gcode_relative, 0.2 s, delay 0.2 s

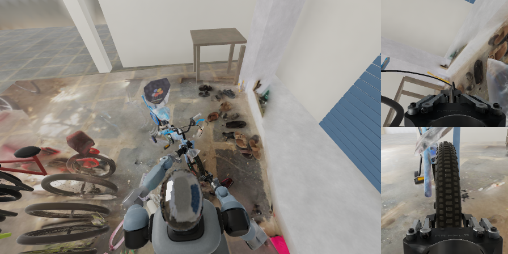R 504 -163 322, 83 38 -40, 39 -92 -5, 47. L 678 -77 542, 67 -72 -17, -35 -10 -93, 8. Camera -130 -27 1670, 67 -4 -74, -9 -100 -3

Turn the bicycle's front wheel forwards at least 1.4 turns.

T1 G91 G1 X-4.5 Y-0.7 Z-18.8 A-0.3 B0.6 C-0.1 S44.4
T2 G91 G1 X-0.2 Y0.4 Z0.4 A-0.2 B0.1 C0.0 S0.0
